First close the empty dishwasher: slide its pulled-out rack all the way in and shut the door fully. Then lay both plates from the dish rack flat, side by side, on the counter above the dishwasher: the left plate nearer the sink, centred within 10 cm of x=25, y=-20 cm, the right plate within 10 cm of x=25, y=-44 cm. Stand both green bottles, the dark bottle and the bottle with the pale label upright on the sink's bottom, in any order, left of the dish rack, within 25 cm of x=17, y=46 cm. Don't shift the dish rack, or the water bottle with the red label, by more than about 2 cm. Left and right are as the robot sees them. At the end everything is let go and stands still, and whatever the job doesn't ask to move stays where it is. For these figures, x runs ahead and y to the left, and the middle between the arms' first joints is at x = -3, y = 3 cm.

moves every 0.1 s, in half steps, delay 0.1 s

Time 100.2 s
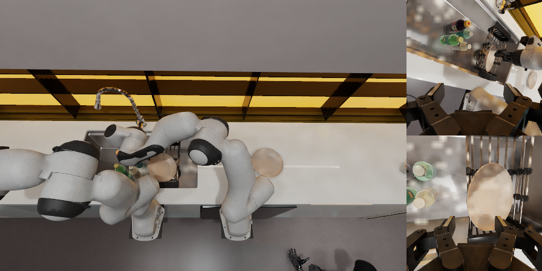C561 R415772360521598499598479500059e508658335 L331709321556578527570438535085e410633289

R483516500
R496502501
R501496504
R504498504
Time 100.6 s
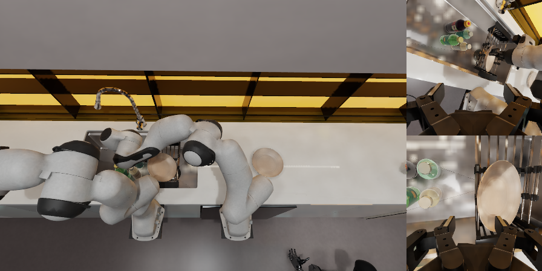C561 R411775359522597500597478500059e503663336 L331709321556578527570438535085e410633289

R501500501
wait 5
R504520501499496493495
R510542504497494486495
R510568507496494476489
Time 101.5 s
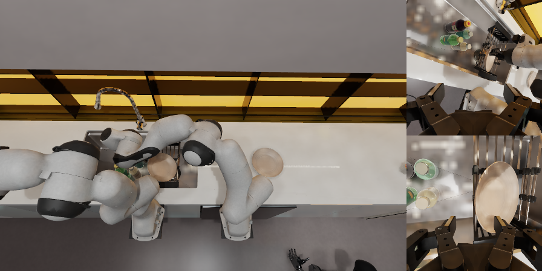C561 R412777359526597500597474502056e502665336 L331709321556578527570438535085e410633289

R508574509496494473492
R511566506499494482485
R513558504499496493490
R521548502499498499484
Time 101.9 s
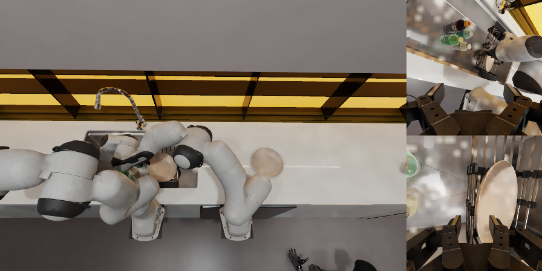C561 R415792360540592499591460506039e493677338 L331709321556578527570438535085e410633289

R521546502500500500490
R510528499501500501491
R501510499
R496496501501500501475
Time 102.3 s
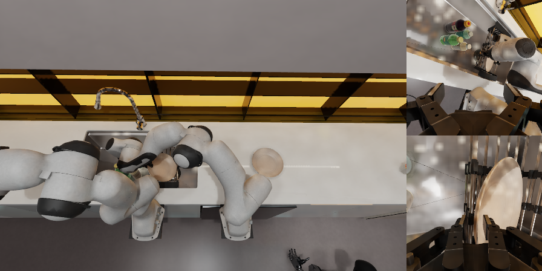C561 R419800360541591499591460507025e493679339 L331709321556578527570438535085e410633289

R497498500500500500475
R500500497500500500477
R500500497500500500485
R499500499500500500494
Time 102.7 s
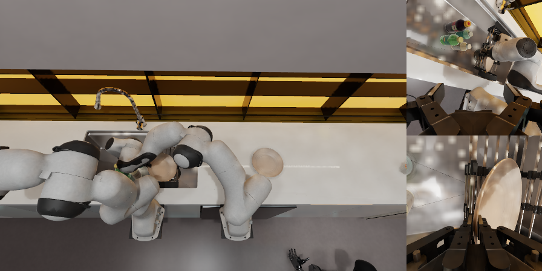C561 R419799361541591499591460507006e493679339 L331709321556578527570438535085e410633289

R499500499500500500494
R499500499500500500494
hold
R500482500
R500462500
R500428500
R504408499
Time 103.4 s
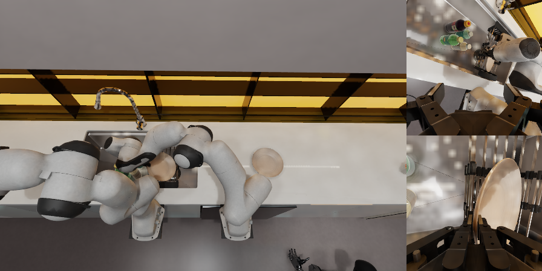C561 R418794361540592500591460506006e494676338 L331709321556578527570438535085e410633289

R508400500
R514400500
R541412502499500496494
R564420503500500492494
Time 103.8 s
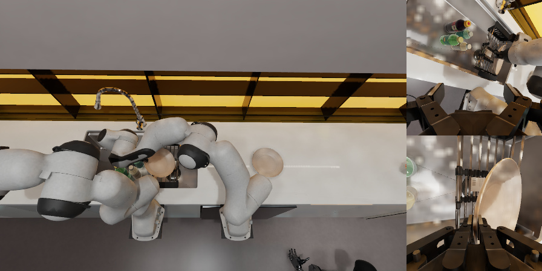C561 R419774361540591500591460506006e499666334 L331709321556578527570438535085e410633289

R605452505500500486494
R624474505500498483494
R637492507502498482494
R634494509503498483494
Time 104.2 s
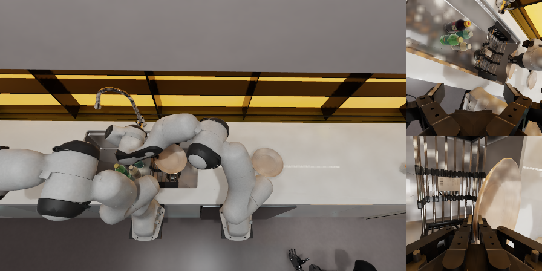C561 R440765362550587500586450506006e509654330 L331709321556578527570438535085e410633289

R631490509503496483494
R633490508503496483494
R631492509503498483494
R631490509503498483494
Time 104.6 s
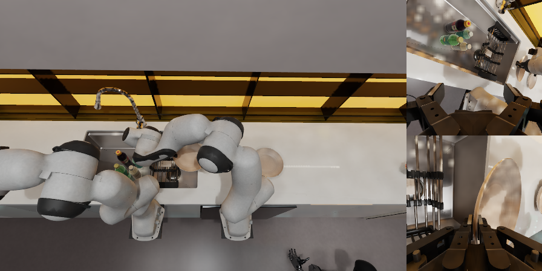C561 R467764364561579503579439507006e519645324 L331709321556578527570438535085e410633289

R633492511503496483494
R631492509502496484494
R630506505503498483494
R629520504505498482494
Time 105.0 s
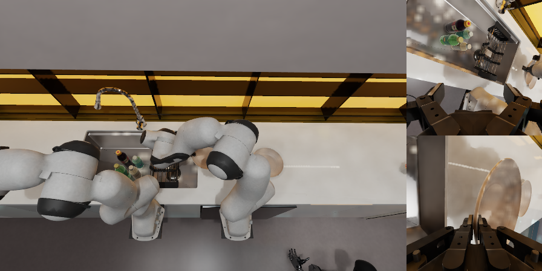C561 R494762365570571505571430507006e527639317 L331709321556578527570438535085e410633289

R619550496502498487494
R608570491
R584578489
R564578488
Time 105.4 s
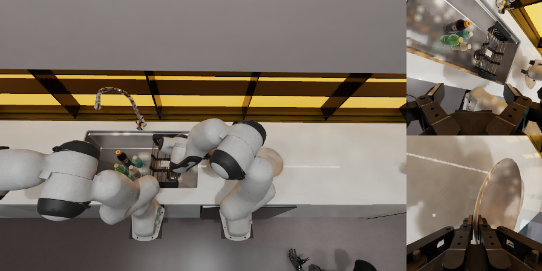C561 R517773364575566506566425507006e530638317 L331709321556578527570438535085e410633289

R537562489
R528546495
R517518500
R507504502
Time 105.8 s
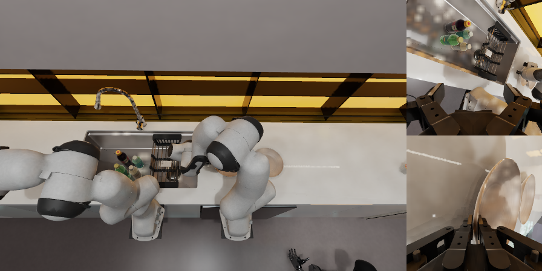C561 R525785361575566506566425507006e529640324 L331709321556578527570438535085e410633289

R501496501
R501496501
R503496500
R503496500
R503496500
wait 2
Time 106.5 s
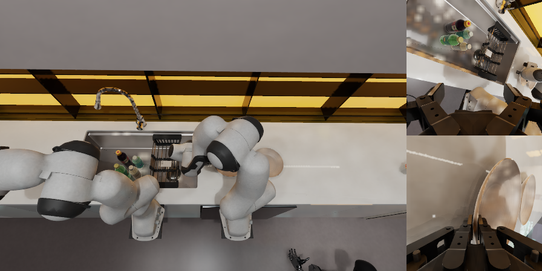C561 R525785362575566507566425507006e529640324 L331709321556578527570438535085e410633289

hold
R500506500
R500512500
R500514500
R500516503
R499516504
R500516503
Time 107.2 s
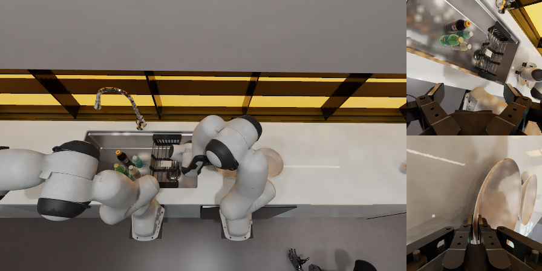C561 R525787361575566507565425507006e528641326 L331709321556578527570438535085e410633289

R499516501
R499516501
R499518501
R500500500
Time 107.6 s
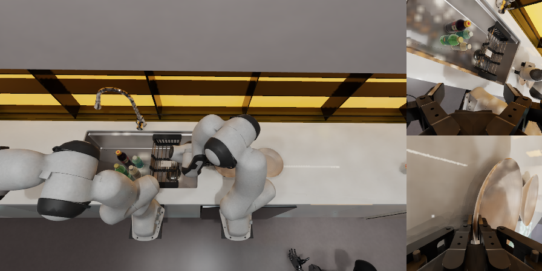C561 R526789361576565507565424507006e527643327 L331709321556578527570438535085e410633289

R500500500500500500494
hold
R499506499
R497504500500500500514
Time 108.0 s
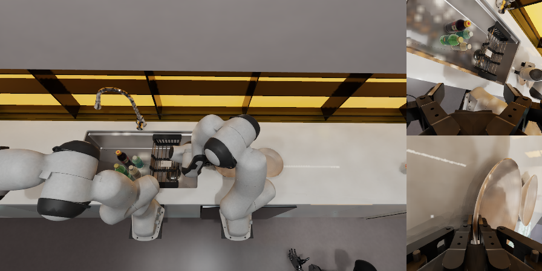C561 R526789361576565507564424507006e527643327 L331709321556578527570438535085e410633289

R497504500500500500510
R497504500500500500509
hold
R486490500
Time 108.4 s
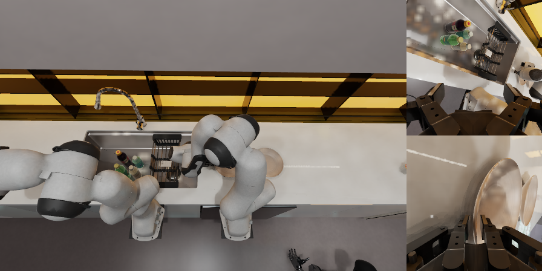C561 R525789361576565507564424507017e527643327 L331709321556578527570438535085e410633289

R473476498
R463460497500500500505
R465456495500500500505
R472450500498500507514
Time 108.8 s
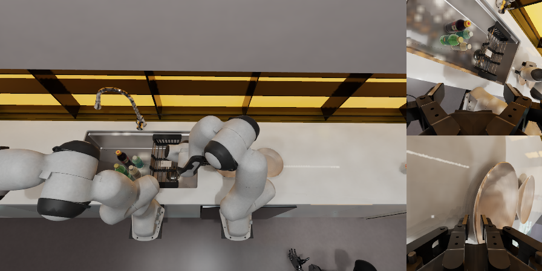C561 R520784361576565507565424507020e528641323 L331709321556578527570438535085e410633289

R477442505497500511511
R484412515497500523528
R488394520497502528521
R491388522497500531538
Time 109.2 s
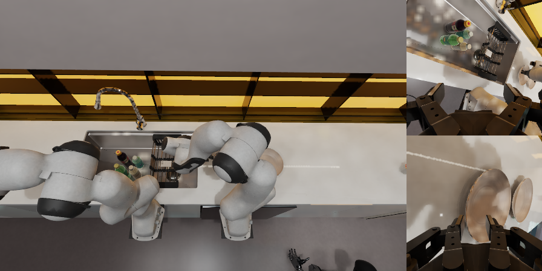C561 R515770364568573506573432507038e534635310 L331709321556578527570438535085e410633289

R491398517497500528530
R491432511495500521530
R496450510495500515522
R500480503498500507514
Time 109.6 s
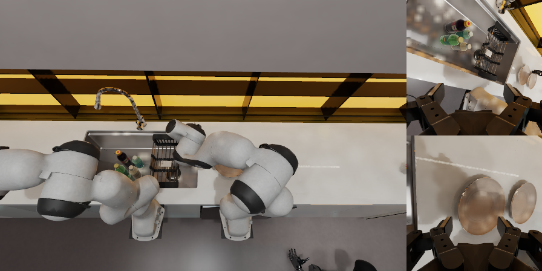C561 R513751368553584505584446508071e546631290 L331709321556578527570438535085e410633289

R500492500500500503505
R503502494
hold
hold
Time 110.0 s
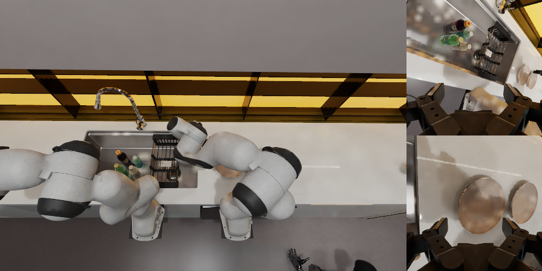C561 R513749368552586505585448509080e547631288 L331709321556578527570438535085e410633289

hold
hold
hold
hold
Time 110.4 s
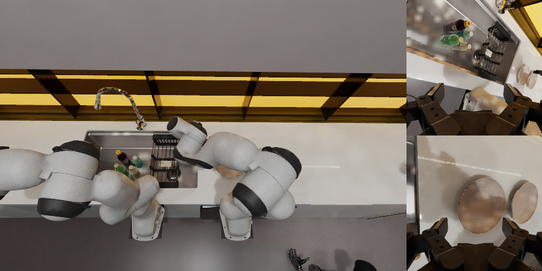C561 R513749368551586505585448509080e547631288 L331709321556578527570438535085e410633289

hold
hold
hold
hold
